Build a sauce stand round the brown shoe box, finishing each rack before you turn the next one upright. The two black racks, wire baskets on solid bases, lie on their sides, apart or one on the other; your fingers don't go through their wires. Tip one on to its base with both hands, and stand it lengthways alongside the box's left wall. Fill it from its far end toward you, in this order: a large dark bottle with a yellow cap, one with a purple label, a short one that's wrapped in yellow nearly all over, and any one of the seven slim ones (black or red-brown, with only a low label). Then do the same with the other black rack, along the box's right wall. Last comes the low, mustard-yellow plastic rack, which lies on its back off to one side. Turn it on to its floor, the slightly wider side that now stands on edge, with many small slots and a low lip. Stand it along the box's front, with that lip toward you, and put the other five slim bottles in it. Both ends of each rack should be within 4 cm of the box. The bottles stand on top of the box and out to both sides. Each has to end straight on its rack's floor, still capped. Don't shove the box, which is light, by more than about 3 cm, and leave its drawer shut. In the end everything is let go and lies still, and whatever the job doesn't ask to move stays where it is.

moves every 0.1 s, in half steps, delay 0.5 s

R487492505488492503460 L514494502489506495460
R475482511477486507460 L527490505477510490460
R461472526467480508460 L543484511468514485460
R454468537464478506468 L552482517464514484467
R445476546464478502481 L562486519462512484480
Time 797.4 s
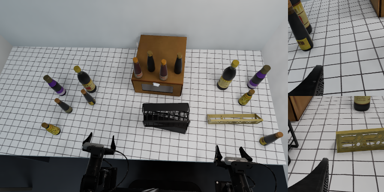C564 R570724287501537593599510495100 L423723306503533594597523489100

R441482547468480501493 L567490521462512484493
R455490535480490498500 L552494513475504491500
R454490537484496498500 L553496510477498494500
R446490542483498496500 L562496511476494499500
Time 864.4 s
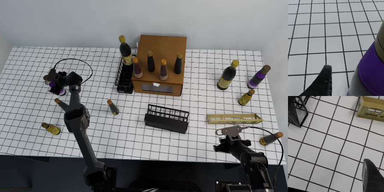C564 R563715295489586549599503517024 L337730388415550516520502598085

L503504506
L502504504
L502504502
hold
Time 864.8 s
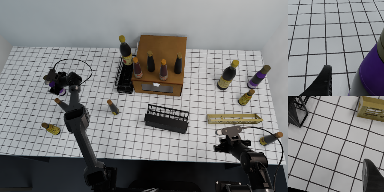C564 R563715295489586549599503517024 L337730388415550517520502598085

hold
hold
hold
hold
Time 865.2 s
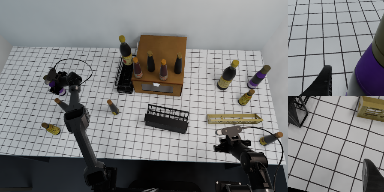C564 R563715295489586549599503517024 L337731389415550518522502598085

L500500500500498500460
L500500500500498500460
L500500500500500500460
L502498500500500500460
L502498500500500500460
L502498500500500500460
L500498500500500500460
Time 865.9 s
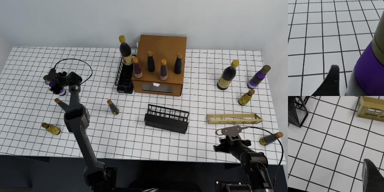C564 R563715295489586549599503517024 L337731389415550518522501598062

L500478498
L500458498
L500434498
L500408498
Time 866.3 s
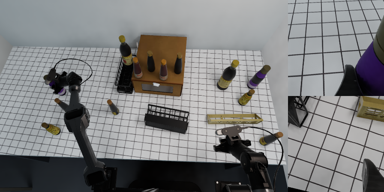C564 R563715295489586549599503517024 L337731389415550518522502598046

L498414498505498506490
L496424498507500507490
L494438501507500509490
L494446501507500507490
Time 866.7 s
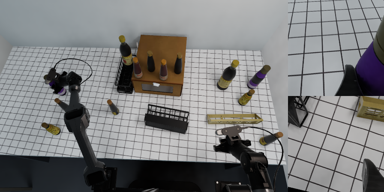C564 R563715295489586549599503517024 L337731389416552518522503597046

L494446501507500507490
L494446501507500507490
L494452501507500507490
L496464500505500506490
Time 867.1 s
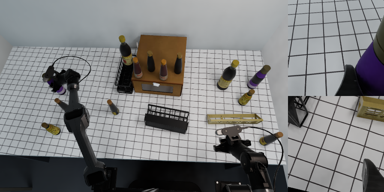C564 R563715295489586549599503517024 L338727389417554516522504597046

L496480500
L498494500
hold
hold
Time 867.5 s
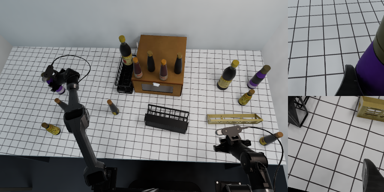C564 R563715295489586549599503517024 L338724389417553517522503598046

hold
L519492512500510500490
L539482524498520500490
L558472532498528500490
